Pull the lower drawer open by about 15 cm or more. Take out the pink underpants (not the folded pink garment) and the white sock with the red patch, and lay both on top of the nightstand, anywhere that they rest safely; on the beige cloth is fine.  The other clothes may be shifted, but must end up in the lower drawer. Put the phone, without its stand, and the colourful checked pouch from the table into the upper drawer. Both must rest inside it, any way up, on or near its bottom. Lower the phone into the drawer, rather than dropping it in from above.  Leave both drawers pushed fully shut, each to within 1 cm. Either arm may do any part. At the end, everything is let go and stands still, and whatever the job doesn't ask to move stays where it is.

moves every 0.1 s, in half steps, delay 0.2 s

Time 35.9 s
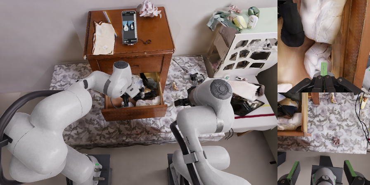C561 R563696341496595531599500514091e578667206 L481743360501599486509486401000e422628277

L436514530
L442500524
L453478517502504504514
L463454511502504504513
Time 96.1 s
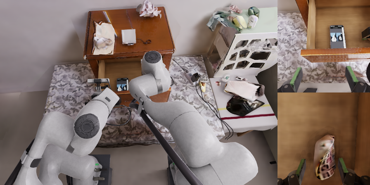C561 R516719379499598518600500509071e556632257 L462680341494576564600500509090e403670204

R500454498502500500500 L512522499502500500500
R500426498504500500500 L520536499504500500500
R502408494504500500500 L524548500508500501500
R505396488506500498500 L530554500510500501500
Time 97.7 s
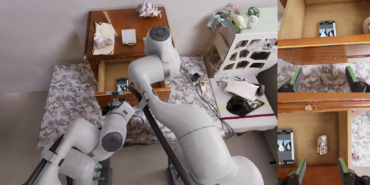C561 R518679381497596528600501507071e557634249 L475700343493569572600503507090e405669204

R568480477 L493506540506496494500
R572496473502496496508 L493506538506496496500
R576510471502496496508 L491506537504498498500
R590518468504496496506 L491504539
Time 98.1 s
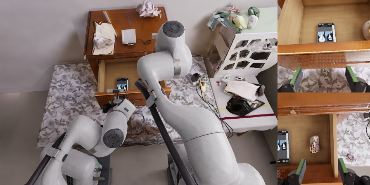C561 R530674380496595530600502507076e558635245 L475700348493568573600501508090e408666205

R572518471 L492504533
R574516471 L490502549508498501500
R578516473506498498500 L489500565512500501500
R588516476508498499500 L486500581514500501500
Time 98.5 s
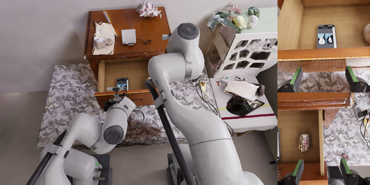C561 R540675378496595530600501507079e559636242 L475701351494568573600500509090e412663206

R572516479508498499500 L485502571512500503500
R574516481508496497512 L482502579514500503500
R577516483508496497512e505520460 L482502585516500505500
R589516484510498497509 L481502595518500505500
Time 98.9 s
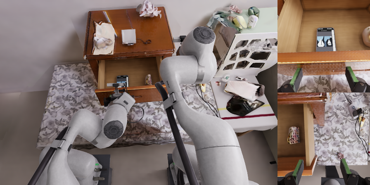C561 R552676376496595531600502507081e560638238 L475701359494566575600499509091e418659209

R569512487510498499500 L482502579514500505500
R569514487510496499500 L482502583516498503500
R571514485510496499500 L484500587516500503500
R579514484510496497500 L483498595518498503500
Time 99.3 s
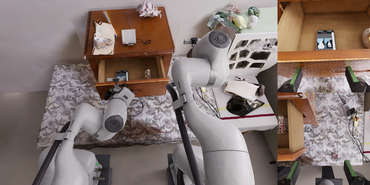C561 R564677375496594533600502507091e562639235 L474701369494561579600499508091e428655214

R571512485508498497500 L483498605518498503500
R559510488508498497500 L482498613518498503500
R541508491508498497500 L483498605518498501500
R525508494508498497500 L482498609518498501500
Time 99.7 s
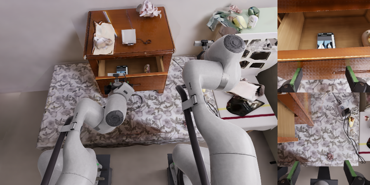C561 R575678373496594534600502507091e563640234 L473702380493555583600501508091e439651221

R512506495506498496500 L482498609518498499500
R506506494506498496500 L483498601516496499500
R506504494506498496500 L483498593512496499500
R506504494506498496500 L486498581508498501500
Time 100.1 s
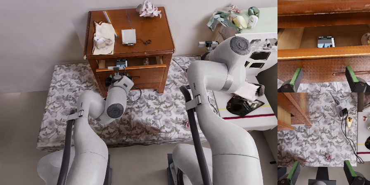C561 R577678373496594535600502507091e563640233 L472702394493549587600500508091e452647233

R506504494506498496500 L488498563
R504504494 L488496555
R500504496 L489496547
R498502498 L489496543
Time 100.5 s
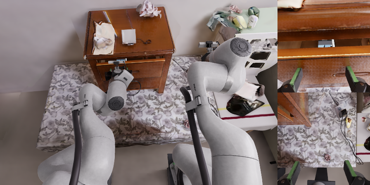C561 R578679373497593537600500508091e562641232 L471702404492547588600500508091e459645243

R496502500 L490496533
R496500502 L490496531
R496500504 L490496531
R496500504 L490496529
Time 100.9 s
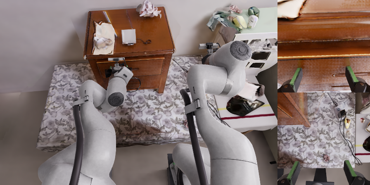C561 R578679372497593538600499508091e562642230 L471702407493548588600500509091e460644246

R496498504 L488496529
R496498504 L488496529
R498498504 L488496527
R498498504 L488496525
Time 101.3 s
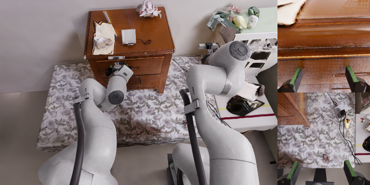C561 R578679372497593538600499508091e561642230 L471702409493548588600500509091e460643249

L488496521
L489496517
L489498515
L489498515
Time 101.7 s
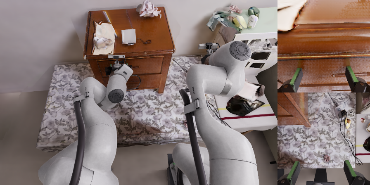C561 R578679372497593538600500508091e561642231 L471702410493547588600499509091e461643251

L489498513
L489498509
L490498503
L492498499
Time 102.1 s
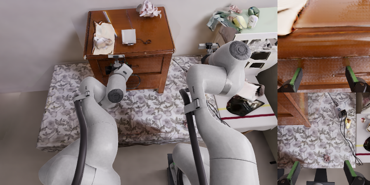C561 R578679372497593538600500508091e561642231 L470702412493546589600499508091e462643252

L492498499
L492498499
L492498499
L492498499
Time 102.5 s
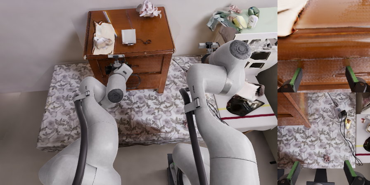C561 R578679373497593538600500508091e561641231 L470702412493546589600499508091e461643251

L493492485500498502500
L494488472496498502500
L496480442492498501500
L500476412488498501500
L504478390484498501500
L503480378484498501500
L497480375484498501500
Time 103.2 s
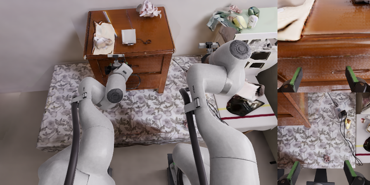C561 R578679373497593538600500508091e561641231 L471697406494549587600499508091e455643244

L493482377484496499500
L489488397486496499500
L488496415488498499500
L486504441492498499500
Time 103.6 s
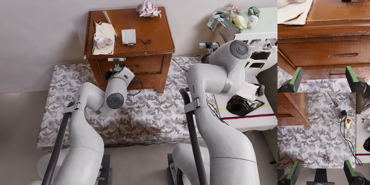C561 R578679373497593538600500508091e561641231 L473692392493554584600500508091e444644232

L485512459492498497500
L484518471492498497500
L486520475492498497500
L488518475492498497500
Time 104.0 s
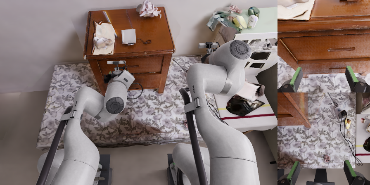C561 R578679373497593538600500508091e561641231 L473691387493555584600501508091e440646226

L490518475492500497500
L492512477494500500500
L495508484
L497504490
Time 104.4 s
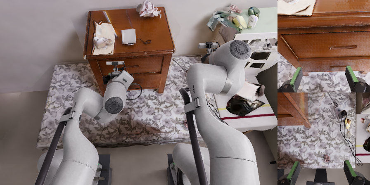C561 R578679373497593538600500508091e561641231 L472693386493557582600500509091e439647225

hold
hold
hold
L502498504
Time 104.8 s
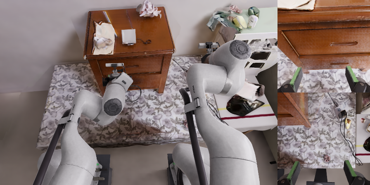C561 R578679373497593538600500508091e561641231 L471693384493557582600500509091e437647223

L502498504
L502498504
L502500504
L502498504
L502498504
L502498504
L502498504
L502498504
L502500504
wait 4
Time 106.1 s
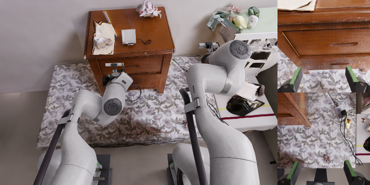C561 R578679373497593538600500508091e561641231 L471693384493557582600500509091e437647224

hold
hold
hold
hold
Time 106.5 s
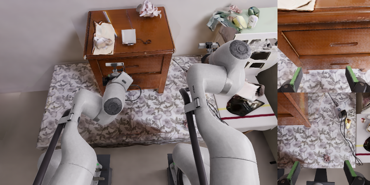C561 R578679373497593538600500508091e561641231 L472693384493558581600500509091e437647224

hold
hold
hold
hold
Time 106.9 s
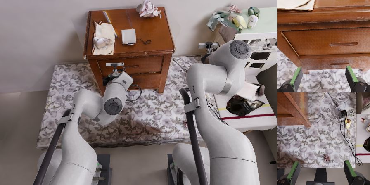C561 R578679373497593538600500508091e561642231 L472693384493558581600501509091e438647224

hold
hold
hold
hold
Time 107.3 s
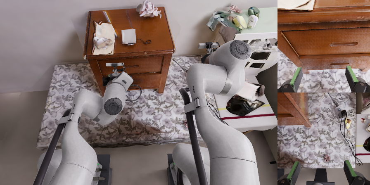C561 R578679373497593538600500508091e561642231 L472693384493558581600501509091e438647224

hold
hold
hold
hold
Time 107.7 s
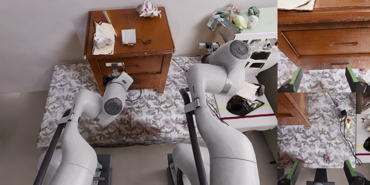C561 R578679373497593538600500508091e561642231 L472693384493558581600501509091e438647224

done
